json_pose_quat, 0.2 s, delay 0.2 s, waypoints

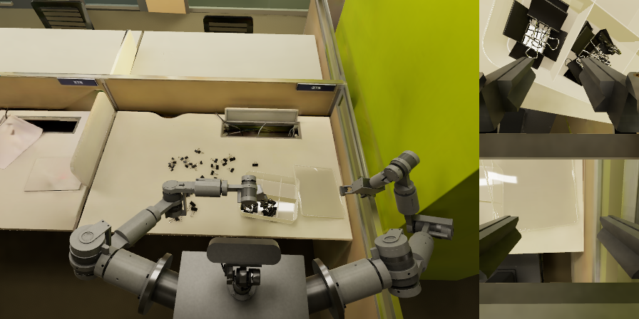R 402 -478 272, 24 3 -97, -4 -100 -4, 74. L 408 -62 109, 13 -13 -98, 33 -93 17, 47. Camera -178 8 1437, 54 1 -84, 4 -100 1
{"right": {"position": [0.402, -0.478, 0.272], "rotation": [0.019, -0.992, 0.021, -0.120], "gripper": 0.074}, "left": {"position": [0.408, -0.062, 0.109], "rotation": [0.077, 0.981, 0.171, 0.054], "gripper": 0.047}}

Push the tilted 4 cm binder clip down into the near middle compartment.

{"right": {"position": [0.402, -0.477, 0.272], "rotation": [0.019, -0.992, 0.021, -0.121]}, "left": {"position": [0.437, -0.108, 0.109], "rotation": [0.146, 0.883, 0.445, 0.018], "gripper": 0.030}}
